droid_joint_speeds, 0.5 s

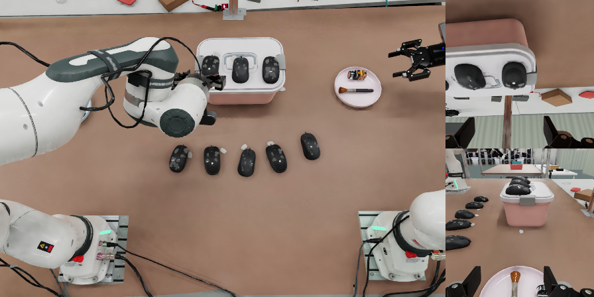R joints -17 34 -11 -103 61 87 -144, 561 -551 178, 1 92 -39, 100 -2 0, 80. L joints -20 -2 -27 -132 77 150 75, 469 106 298, 76 -10 -64, 12 99 0, 86. Camera -37 31 1053, 32 2 -95, -1 -100 -3

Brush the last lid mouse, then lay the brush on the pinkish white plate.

[0.00, 0.00, 0.00, 0.00, 0.00, 0.00, 0.00, 0.10, 0.00, 0.00, 0.00, 0.00, 0.00, 0.00, 0.00, 0.02]
